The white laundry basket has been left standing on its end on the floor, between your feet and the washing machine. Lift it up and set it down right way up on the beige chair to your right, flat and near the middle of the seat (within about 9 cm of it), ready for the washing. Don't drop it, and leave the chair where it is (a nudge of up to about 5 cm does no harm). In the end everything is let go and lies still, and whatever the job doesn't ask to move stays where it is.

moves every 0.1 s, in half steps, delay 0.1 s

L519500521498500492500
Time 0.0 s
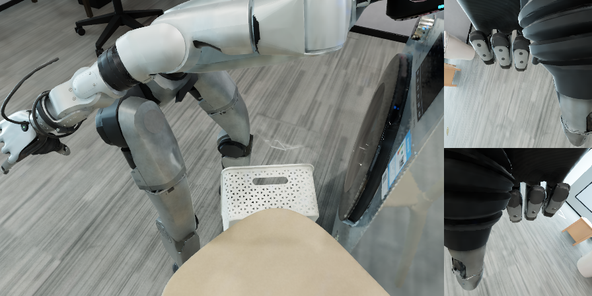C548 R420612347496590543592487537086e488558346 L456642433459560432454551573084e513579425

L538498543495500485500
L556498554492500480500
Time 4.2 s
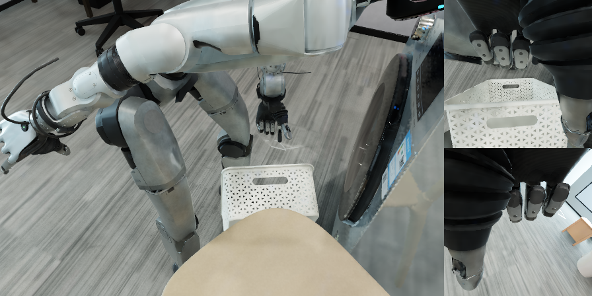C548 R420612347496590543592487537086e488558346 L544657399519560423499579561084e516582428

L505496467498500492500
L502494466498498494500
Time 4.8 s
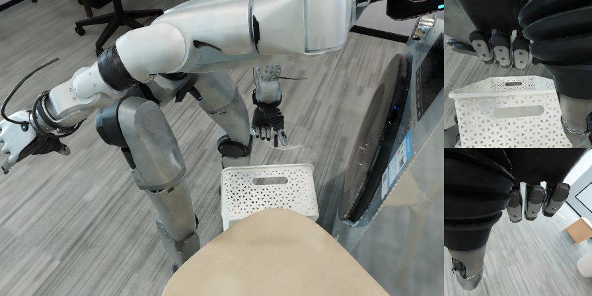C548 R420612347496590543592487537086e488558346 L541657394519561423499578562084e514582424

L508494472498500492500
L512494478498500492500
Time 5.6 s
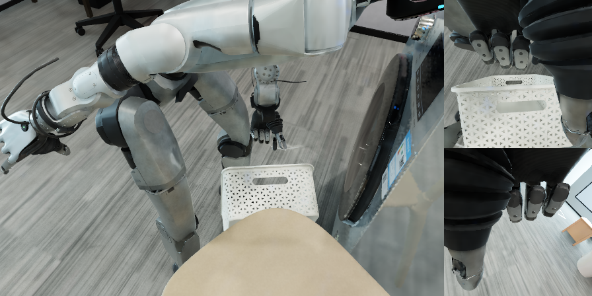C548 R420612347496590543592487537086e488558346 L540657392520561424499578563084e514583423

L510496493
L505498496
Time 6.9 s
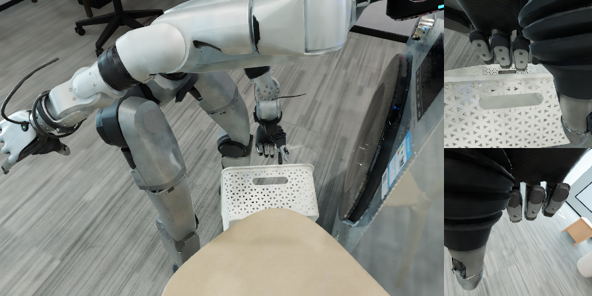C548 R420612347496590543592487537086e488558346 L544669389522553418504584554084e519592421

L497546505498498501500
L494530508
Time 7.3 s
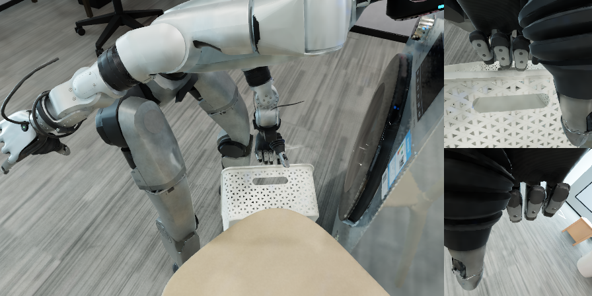C548 R420612347496590543592487537086e488558346 L544674388522551417503585553081e522596419

L498526507502498501494
L496522507
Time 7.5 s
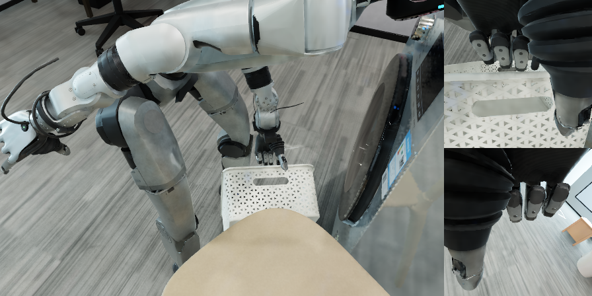C548 R420612347496590543592487537086e488558346 L544676389523551417503585553072e523597419

L495518506
L495518506502500501477
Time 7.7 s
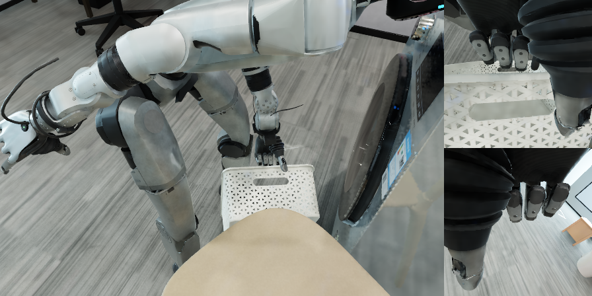C548 R420612347496590543592487537086e488558346 L544678389523551417503585553072e523598418

L495520506502500501477
L495516506501500502490
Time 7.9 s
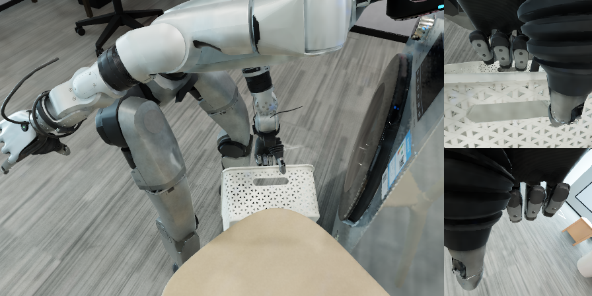C548 R420612347496590543592487537086e488558346 L544679389523551417503585553055e524599417

L495510506501500502460
L495506506502500501460
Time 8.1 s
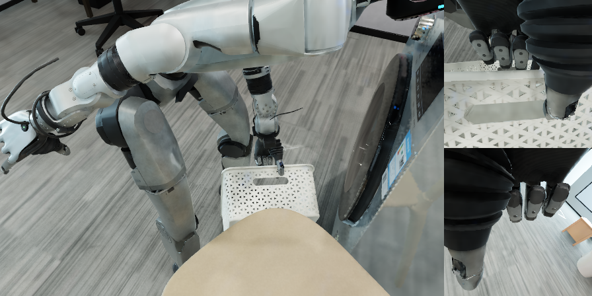C548 R420612347496590543592487537086e488558346 L544680388522551417503585553049e525600417

L500504506502498501477
L497506511
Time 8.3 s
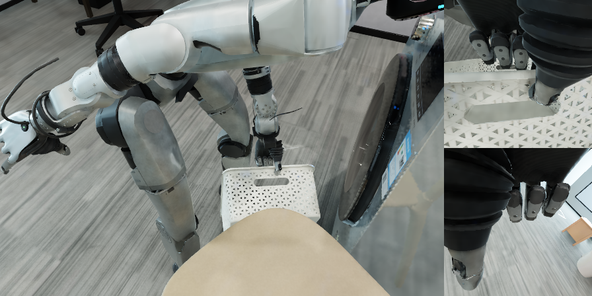C548 R420612347496590543592487537086e488558346 L545680388523549416504586551004e525600417

L497506511
L497504509
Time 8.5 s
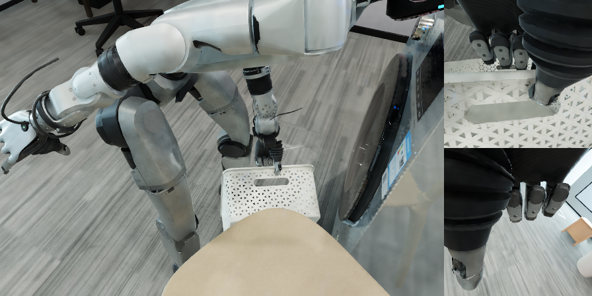C548 R420612347496590543592487537086e488558346 L545680388523549416504586551003e525600417

L500504508
L500504508
L498504509
L500504506
L500504506
L500504506
L500504506
L500504506
L500504508
L502504508
L500504508
L500504508
L502504508
L500504508
L500482508
L500460508
L509452495506512498500
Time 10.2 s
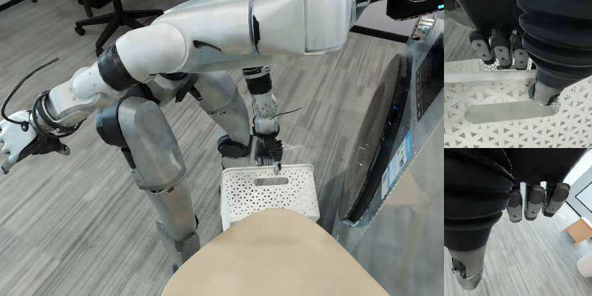C548 R420612347496590543592487537086e488558346 L544679389522552417503584554003e524599417

L526454469500524494500
L531468464500526492500
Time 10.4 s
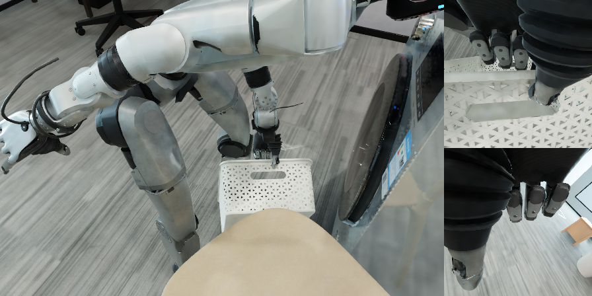C548 R420612347496590543592487537086e488558346 L544676390519555419503582557003e522596419

L520476471498522494500
L511482474497516497500
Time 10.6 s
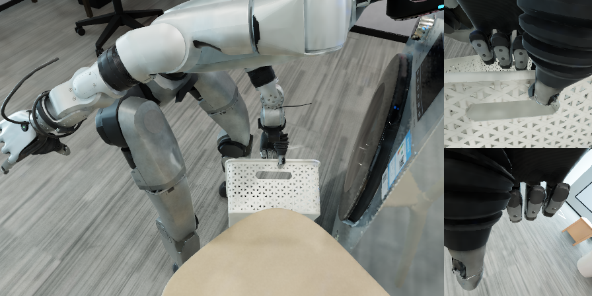C548 R420612347496590543592487537086e488558346 L547673388514556418510581557003e523597420

L511484476497514497500
L513484475497514497500
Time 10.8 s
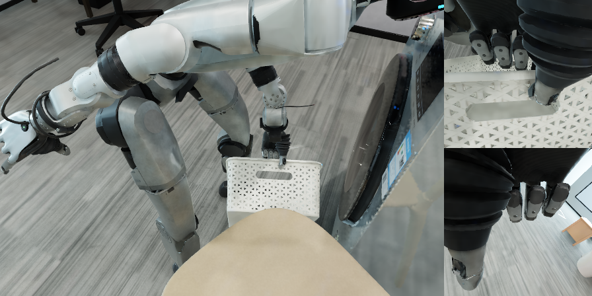C548 R420612347496590543592487537086e488558346 L547673387510557418512581558003e523597421

L516486478496512495500
L509488483495508497500
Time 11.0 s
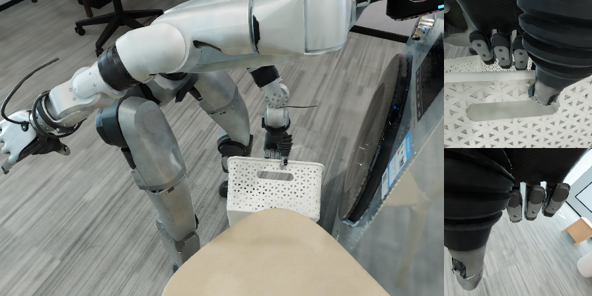C548 R420612347496590543592487537086e488558346 L548672386507557418515580558003e523597421

L506490486495502497500
L505492488
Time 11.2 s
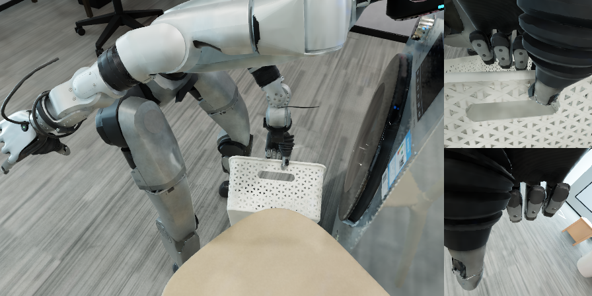C548 R420612347496590543592487537086e488558346 L548672386506557418516580557003e524597421

L505494488495500497500
L505494488495500497500
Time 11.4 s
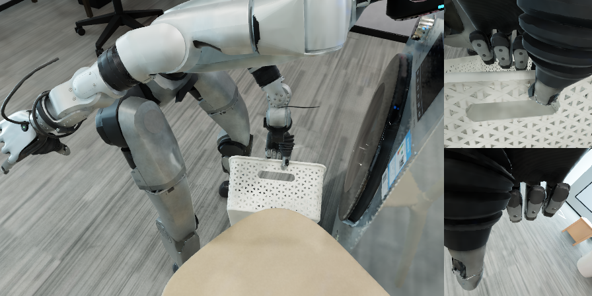C548 R420612347496590543592487537086e488558346 L548671386505557418516580557003e524597421

L505494488495500497500
L503494491
L502494493
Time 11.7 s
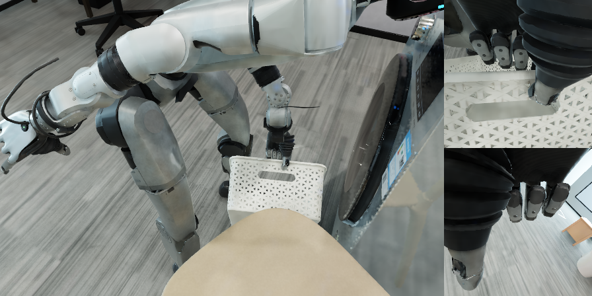C548 R420612347496590543592487537086e488558346 L548671385506557418517580557003e524597421

L500496494
hold
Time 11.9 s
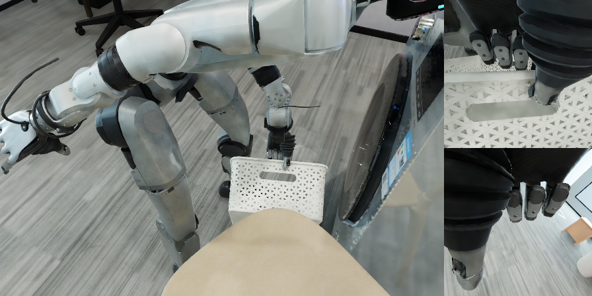C548 R420612347496590543592487537086e488558346 L549671385506556417518581556003e524597421

hold
hold
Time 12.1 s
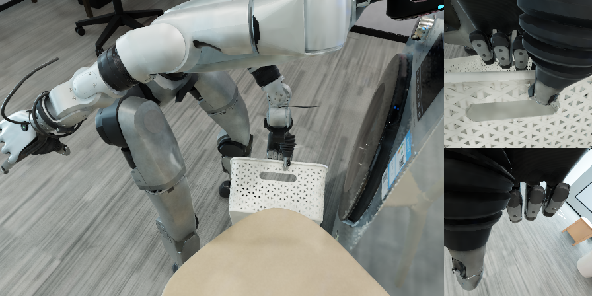C548 R420612347496590543592487537086e488558346 L549671384506556417517581556003e524597421

hold
L514494490498514501500
L527486479496528501500
L529486479497540503500
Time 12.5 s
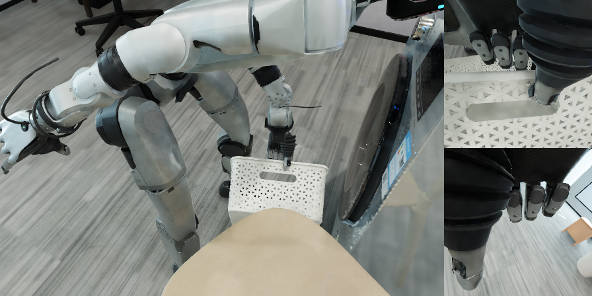C548 R420612347496590543592487537086e488558346 L550670384502555417520581555003e525598421

L523490485497542505500
L511496495500544508500
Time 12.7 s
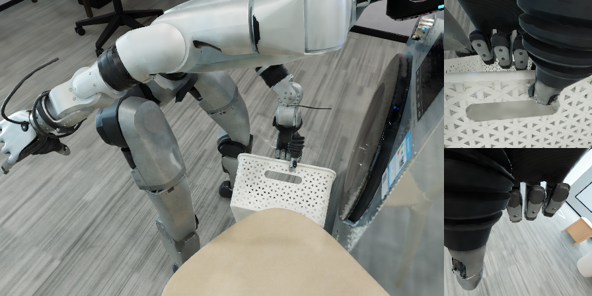C548 R420612347496590543592487537086e488558346 L553669382492555417526582551003e528600423

L504500501500542508500
L504500505498542509500
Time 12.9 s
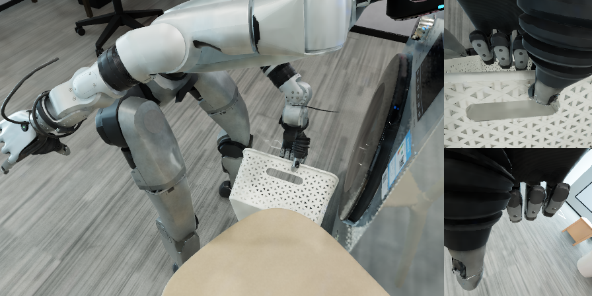C548 R420612347496590543592487537086e488558346 L554669382480555419532582548003e532602424

L505502509498542509500
L508502512499542511500
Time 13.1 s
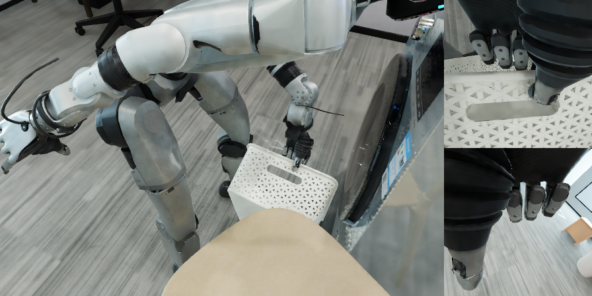C548 R420612347496590543592487537086e488558346 L555669382469554422535583543003e537604426

L509502516499540511500
L513502515499540511500
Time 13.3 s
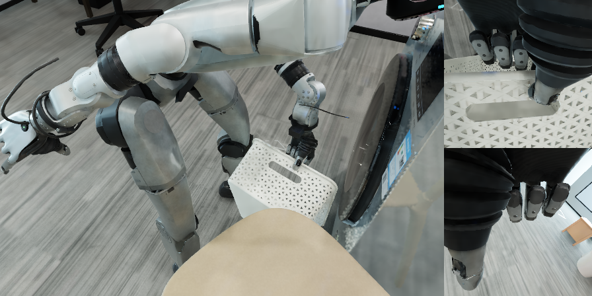C548 R420612347496590543592487537086e488558346 L555669383460554426538583540003e540605427

L513502517500540513500
L519502515502542512500
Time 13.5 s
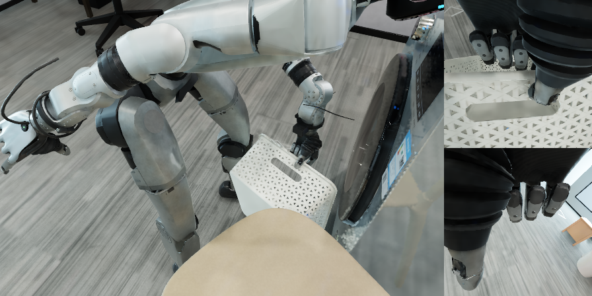C548 R420612347496590543592487537086e488558346 L557669384447552433541585533003e547606429

L522500516501542510500
L521500508503542510500
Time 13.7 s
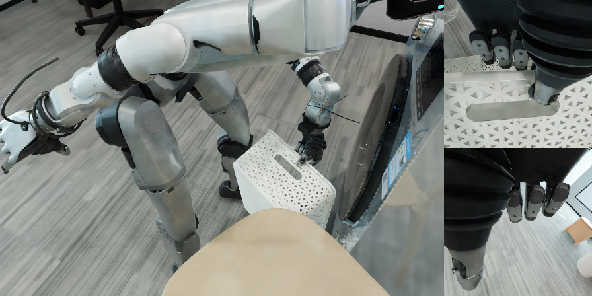C548 R420612347496590543592487537086e488558346 L558669386437550440542586527003e554606430

L523498501504540505500
L525494492505540503500
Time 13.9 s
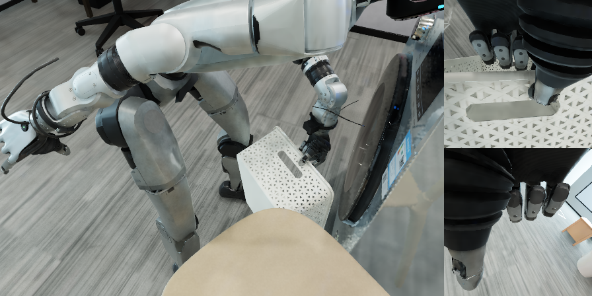C548 R420612347496590543592487537086e488558346 L560669386429548449543587522003e560606429

L526490490508542500500
L523484506510542499500
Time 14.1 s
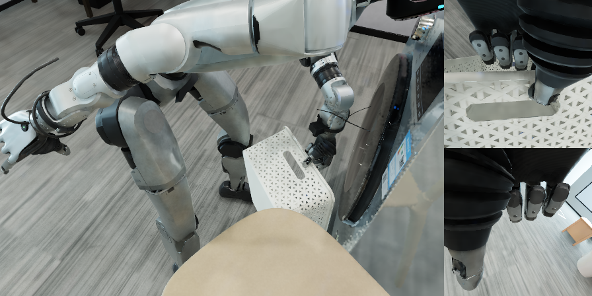C548 R420612347496590543592487537086e488558346 L562668384423548458545588516003e565607427

L518482526511542497500
L515480556513530494500
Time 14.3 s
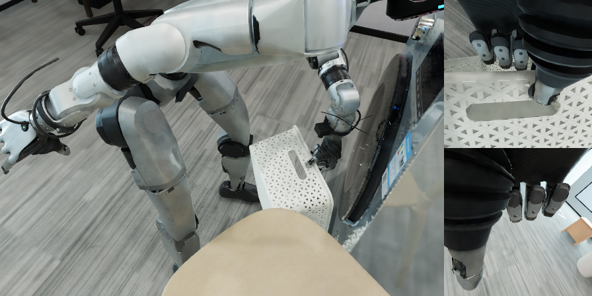C548 R420612347496590543592487537086e488558346 L563667384418549470548587511003e570606425

L513480569512520492500
L514480575512504492500
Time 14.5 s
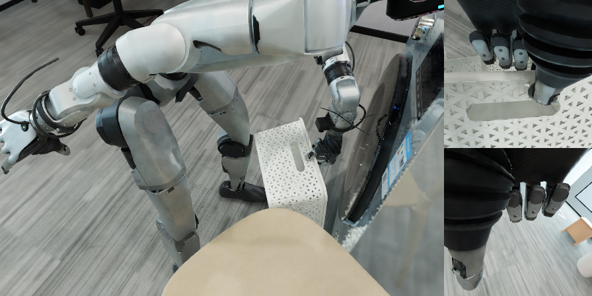C548 R420612347496590543592487537086e488558346 L563666390416551481549586510003e572604427

L518482574512492490500
L526480572512480486500
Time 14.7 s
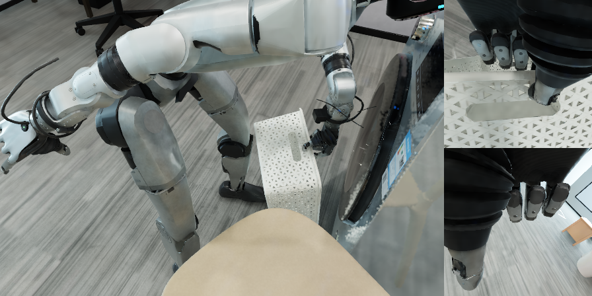C548 R420612347496590543592487537086e488558346 L562664397416552486550585513003e572601432

L532478570512474484500
L534478563509472481500
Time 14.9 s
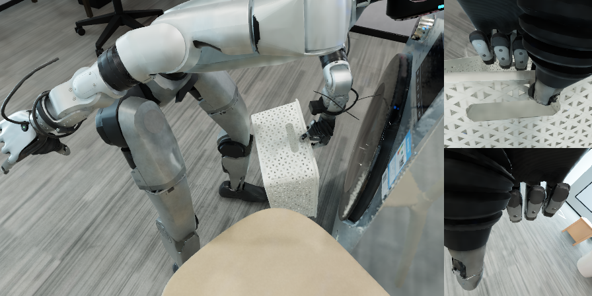C548 R420612347496590543592487537086e488558346 L561663404417554484551584519003e570598437

L539478559510470476500
L539482553507472475500
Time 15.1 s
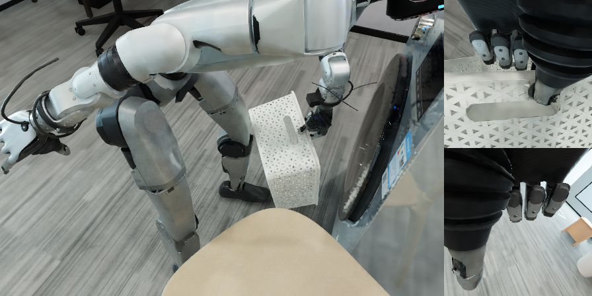C548 R420612347496590543592487537086e488558346 L561662409420557481552582524003e568596440

L540484549505474474500
L537488547502480472500
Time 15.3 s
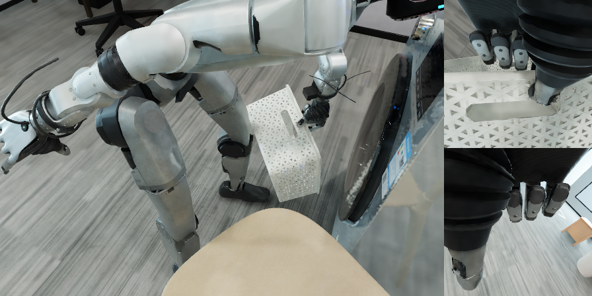C548 R420612347496590543592487537086e488558346 L561660416425561476553578532003e564592445

L533488548500486473500e488450531
L528484546499492475500e494446527
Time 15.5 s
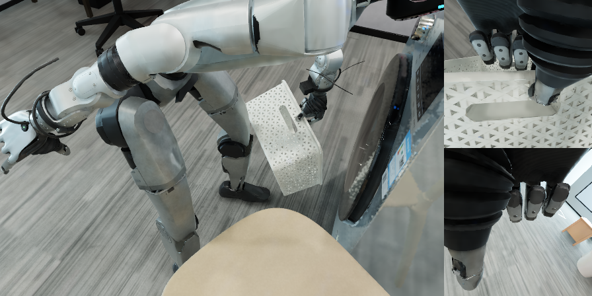C548 R420612347496590543592487537086e488558346 L561659421429565473556575536003e561587448

L524482543497496478500
L523480541496502478500
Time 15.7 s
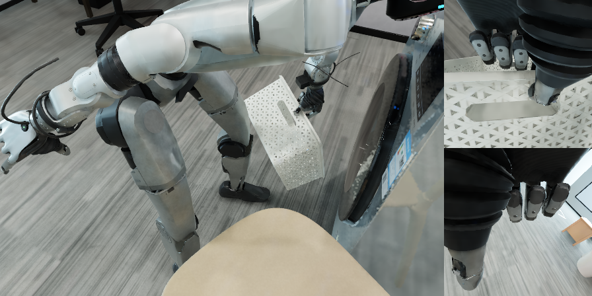C548 R420612347496590543592487537086e488558346 L560658426432568472558573537003e560582451

L523478541494508481500
L525474542494516481500
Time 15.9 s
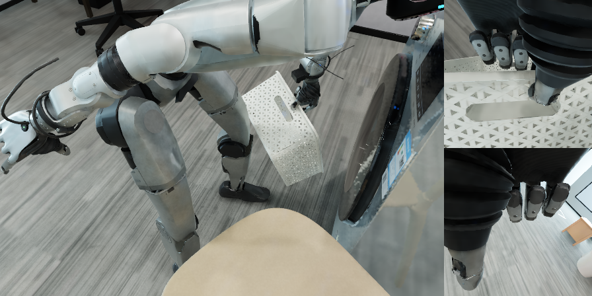C548 R420612347496590543592487537086e488558346 L558656430433569471559572536003e559577453

L527472542494520481500
L524468543495526483500
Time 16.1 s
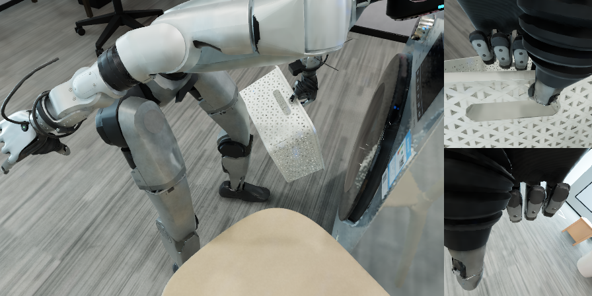C548 R420612347496590543592487537086e488558346 L557653434433570474562572532003e558572454

L522464546493530485500
L519458549495536489500
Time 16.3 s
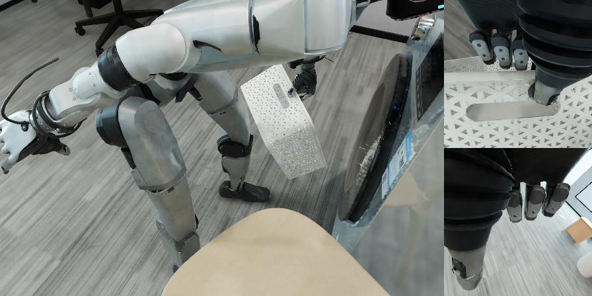C548 R420612347496590543592487537086e488558346 L556651436433570476565571527003e558568455

L518454551495542489500
L518452547495544489500
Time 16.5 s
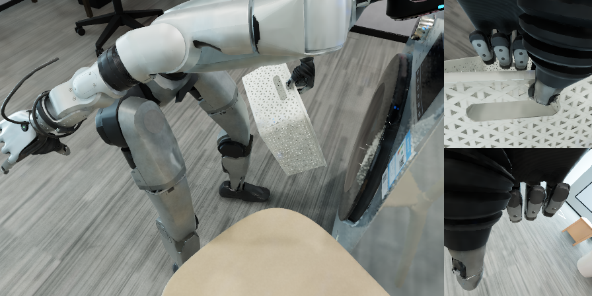C548 R420612347496590543592487537086e488558346 L555647441431570481567572520003e558562455

L515452543495546491500
L509450537493546492500
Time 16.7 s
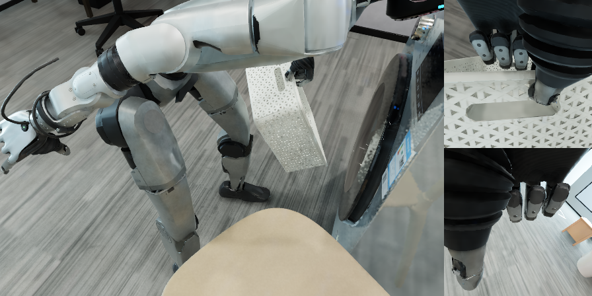C548 R420612347496590543592487537086e488558346 L554641445429570490570571507003e559555455

L500446535493546492500
L497438530488544489500
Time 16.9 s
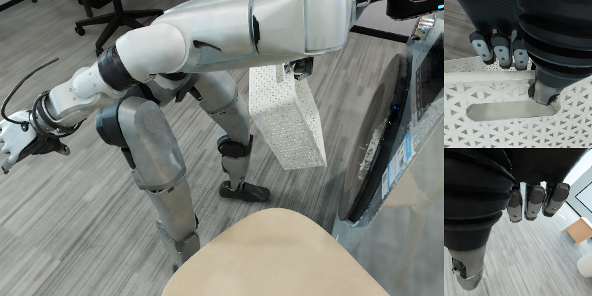C548 R420612347496590543592487537086e488558346 L553636448428570498570571496003e559549454

L494432527486544490500
L494428521482540489500
